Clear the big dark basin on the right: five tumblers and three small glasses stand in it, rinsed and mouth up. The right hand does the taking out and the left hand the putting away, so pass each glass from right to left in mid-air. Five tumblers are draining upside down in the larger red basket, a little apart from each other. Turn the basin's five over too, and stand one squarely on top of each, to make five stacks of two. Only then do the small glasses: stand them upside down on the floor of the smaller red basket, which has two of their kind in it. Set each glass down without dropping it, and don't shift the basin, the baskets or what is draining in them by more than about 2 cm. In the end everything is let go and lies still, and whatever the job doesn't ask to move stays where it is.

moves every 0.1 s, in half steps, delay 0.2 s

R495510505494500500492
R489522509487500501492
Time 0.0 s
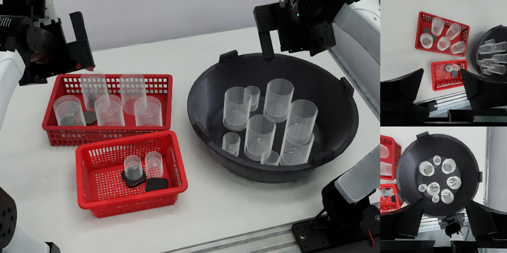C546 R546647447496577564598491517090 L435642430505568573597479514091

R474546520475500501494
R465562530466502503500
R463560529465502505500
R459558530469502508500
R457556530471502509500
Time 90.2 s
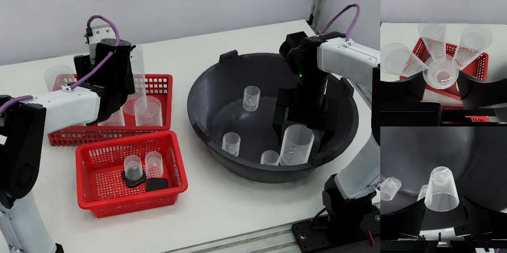C546 R557699431505599510596498474083 L444676461472537589596502529065

R495512511506500502500 L499502498
R495506511506500502500
R497504512
R497502510
R497502510
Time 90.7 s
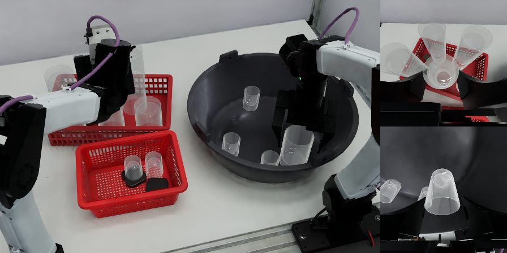C546 R557700431505599511596498474083 L444676462472536589596502529065

R495502509
R495502509
R495502509
R497502510
R497502510
R498502508
R498502506
R498502506
R499502504
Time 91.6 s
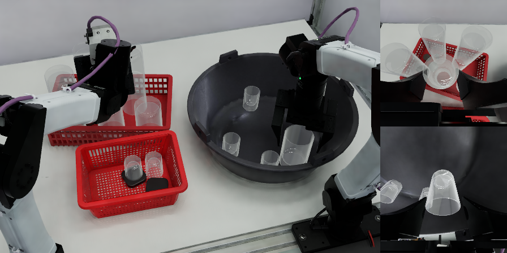C546 R557700432505599512597499474083 L444676462472536589596502529065

R497502503
hold
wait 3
R499500502501500502460 L500502500498500501527
R499500502499500502460 L500502500498500501526
R500500500499500502460 L500502500498500501525
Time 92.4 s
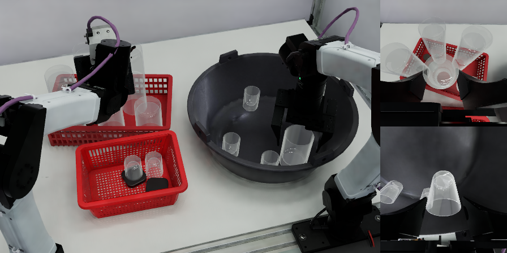C546 R557701432504599512597499474073 L444676461472536589596502529065

R500500500500500500460
R500500500500500500460
R500500500500500500460 L502504501
L502504501
R500486500 L504490495
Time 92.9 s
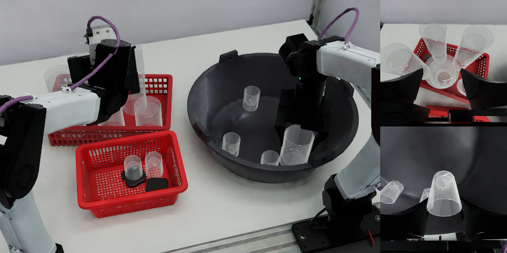C546 R557701432504599512596499474066 L444676461471536589595503530090

R500474500 L505478491
R498436499500498506490 L510444478
R494398500501496513490 L512410470
R481376507504496524490 L512402472504500495500
R467374506506494533490 L509416474502500492500
R458384493502490538490 L505446474498498491500
R463410484499490533490 L505480481493498494500
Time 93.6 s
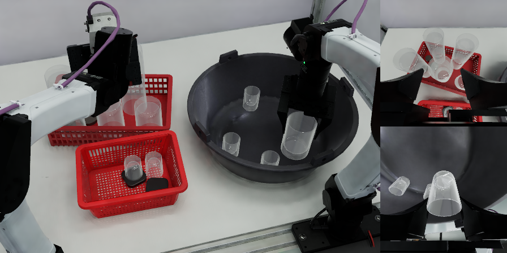C546 R556688435499599515596505473066 L446661457474534590596501528090

R449418488500490537490 L511490482494500486500
R436420493501490542490 L515490483499502475500
R423416500504488547490 L516482486503502468500
R409418508507488552490 L525476484506506456500
R398426509505488557490 L529478483507506450500
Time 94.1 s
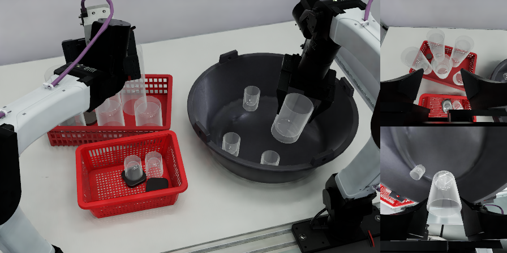C546 R550676435482597515595521476066 L447658453476537590596496528090

R407442508501490550490 L528488487504508455500
R399440514504490555490 L527496485502508455500
R391432520507490558490 L528506483499508452500
R401432521510490555490 L523514484497508458500
R392424522511490559490 L526512482498508456500
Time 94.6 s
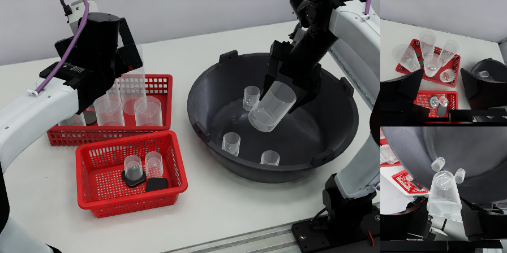C546 R538670436462591513589541480066 L451651450488535593593470523090

R389420526510490563490 L528508483499508452500
R398424524511490559490 L525508486499508458500
R392418522510488561490 L526502487500508454500
R388416521511488565490 L529498485501508451500
R400422516509488558490 L528498489502508455500
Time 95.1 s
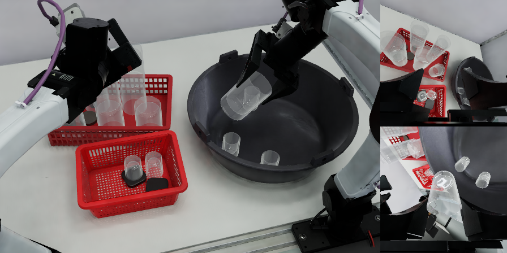C546 R525664440442580515578560483066 L454650446498535594584450520090

R396420515508486562490 L530492490505508452500
R394420515507484564490 L532486490505508450500
R404424511507484558490 L529488493506508456500
R400418510508482562490 L529484491507508452500
R397410511509482565490 L532482490507510450500
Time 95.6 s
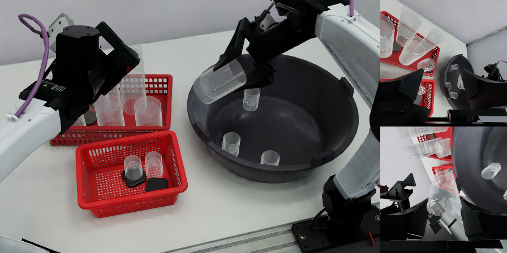C546 R510659443424563516562578486066 L458649442509532594570431517090

R409414508510482561490 L527486493506508454500
R407410508512480561490 L527482491507508452500
R412406505515480560490 L527480493507508452500
R414404503515480560490 L527482491506508454500
R437414495513482549490 L521486498505508466500
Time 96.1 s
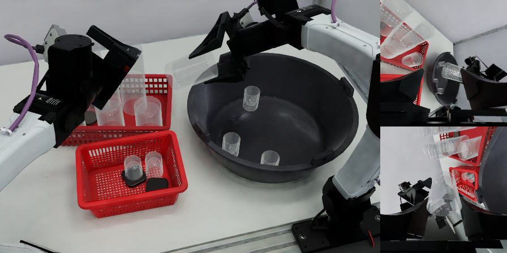C546 R497654447411544516542590488066 L461647438518525595553416512090

R448416494516482548490 L521484498505508466500
R457418492516482548490 L524484496505508466500
R455420490518482548490 L522488494505508466500
R458426486517480544490 L521486493505508468500
R467428483517482538490 L518488497505508474500
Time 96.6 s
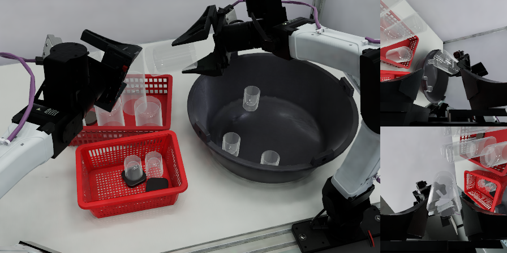C546 R487649450404524515523597489066 L463645436524518595536407509090

R476428481519482536490 L520486495506508471500
R483432479520482534490 L522488494507510469500
R485438477518482534490 L523488492506510464500
R487444478517484529490 L525486492505512466500
R490446476518484526490 L525484492506512462500
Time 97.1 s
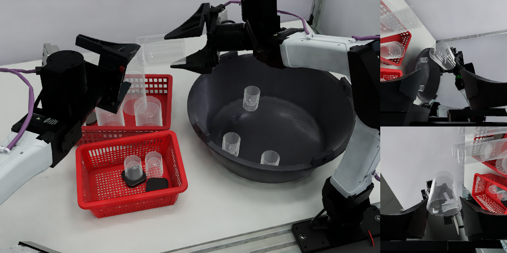C546 R484647451402513513512599491066 L464644435526513596523403507090

R492446477517486521490 L522486494507512458500
R494448476518486519490 L520490495508512465500
R496454476516486517490 L518490497505510474500
R496458476515486514490 L515484498507510483500
R496460478515486512490 L515488500505508489500
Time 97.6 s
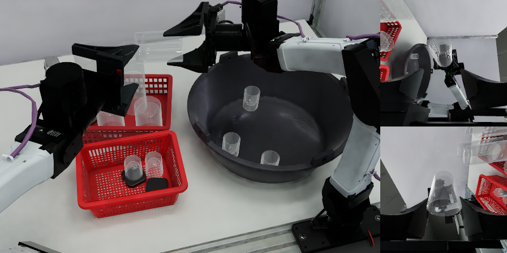C546 R483645451401507513506599492066 L466643434530506595506400504090

R496460478515488512490 L513494499502508492500
R496460478515488512490 L513500499502508494500
R495460480515488512490 L513504499499508496500
R495460480515488512490 L513502499499508496500
R495460480515488512490 L513504499499508496500
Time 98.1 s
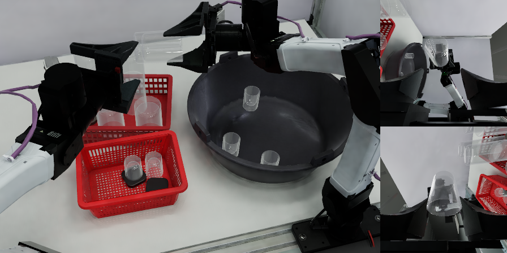C546 R483645451401507512506599492066 L466641434530503595503400502090

R495460480515488512490 L513504499499506496500
R495460480515488512490 L512504501499506496500
R497460481515490512490 L512504501499506496500
R497464487512492509490 L510504501501506496500
R498470493510496509490 L510504501501506496500
R501476498507498506490 L510504501501506496500
R500476500507500506490 L510506501499506498500
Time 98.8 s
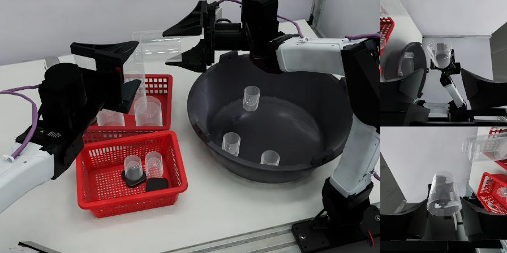C546 R482643448400504507504600496066 L467641434531502595502400502090

R500480500507500504490 L510506501499506498500
R499480502507502504490 L510506501499506498500
R499480502507502504490 L508506502499506498500
R499480502507502504490 L508506502499506498500
R499480502507502504490 L508506502
R499480502507502504490 L508506502
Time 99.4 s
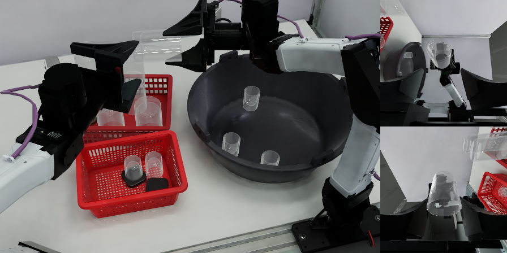C546 R483642448400503507503600496066 L467641434531502595502400501090

R499480502507502504490 L508508502
R499482502505502504490 L505508504
R499482502505502504490 L505510504
R499484502 L505510504
R499488502 L505510504
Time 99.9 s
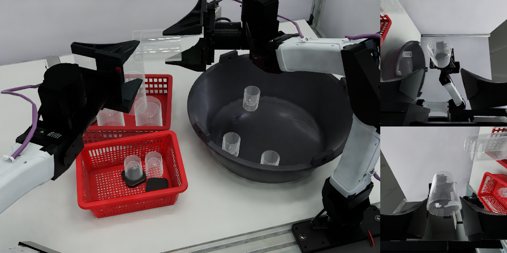C546 R482641448400502506502600497066 L467640434532501595501400501090

R501488502 L503510505
R501490502 L503510505
R501490502 L506510514
R501490502 L510508525
R501490502 L517506552498506499500
R501490502 L523496575499508498500
R501490502 L518478563504506495500
R501490502 L521462566510506494500
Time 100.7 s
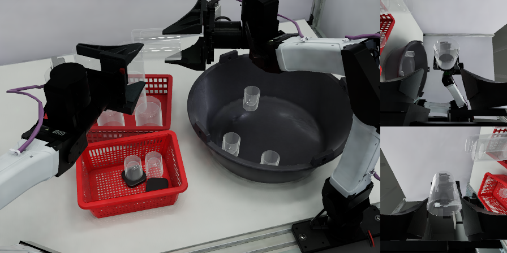C546 R482641448400502506502600497066 L469646439534507594503400506090

R501492498 L525460567510506494500
R501494496 L521466560509504496500
R501496496 L517476552507502498500
R503496497 L509480536505502497500
R502496494 L505480526505500497460
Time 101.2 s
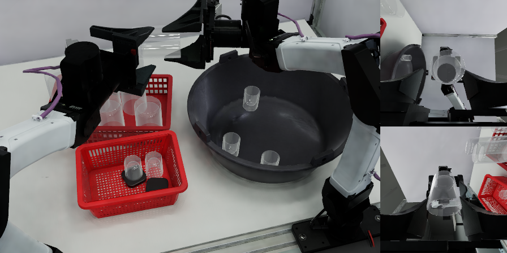C546 R482641449400502508502600498066 L474644450536504593502400504090

R502496494 L505480520505500497460
R502496494 L501488513502500499460
R504496495 L501504513498500501460
R502496494 L501504513498500501460
R502496494 L501504511498500501460
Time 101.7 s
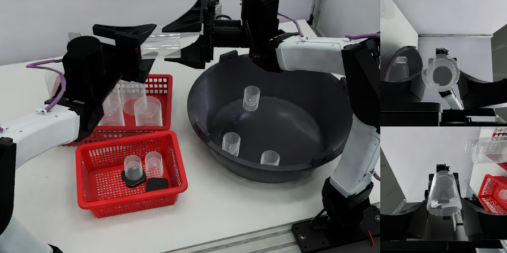C546 R482641449400502508502600498066 L474640452536501593500400501065

R502496494502498501526 L501504511
R504496495502498501526 L501504513
R502496494502498501525 L501504513
R504504495 L499494510
R504506495 L500490508
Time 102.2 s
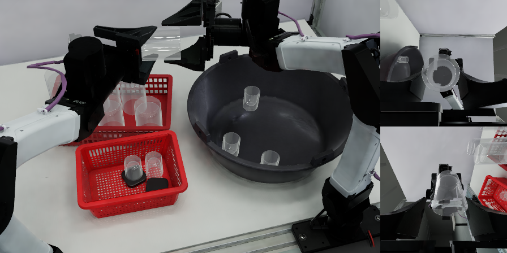C546 R482639449400500508500600500090 L474642453536503593501400503065

R504506495 L500490508
R504506495 L500490508
R512508495 L494488509
R522510494 L488486507
R550514493497498495500 L475480508
R573520491496498491500 L461474506501500502490
R589536487496502476500 L458478509500496516490
R590550483496504462500 L458484509500494531490
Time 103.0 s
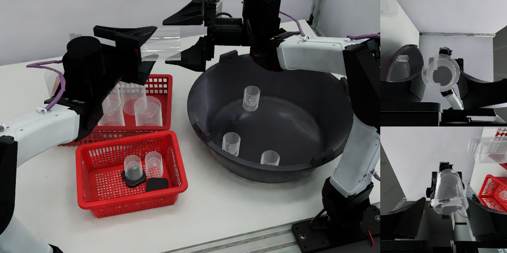C546 R485639448400500507500600501091 L474642453539503592499400503065

R581576470494504446500 L475496508498494547490
R572604464486504436500 L490488508502496552490
R573624462482506429500 L494480509507498556490
R579638460479508426500 L492484512509496558490
R584638459479510424500 L496496514506496560490
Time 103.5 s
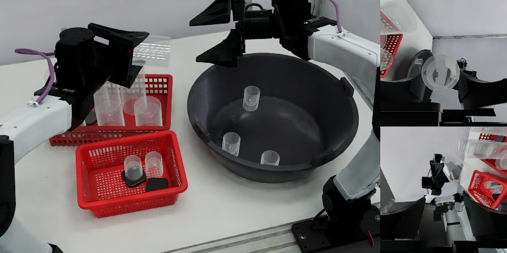C546 R499639445403519512520598509091 L468647455533518593523403511065

R589632456481512424500 L498504516504496561490
R592626451482512422472 L495510519502494563490
R595620449484510423472 L492510521502494563490
R597616448484510423479 L490506522503492563490
R598614446483510425500 L490502522503492563490
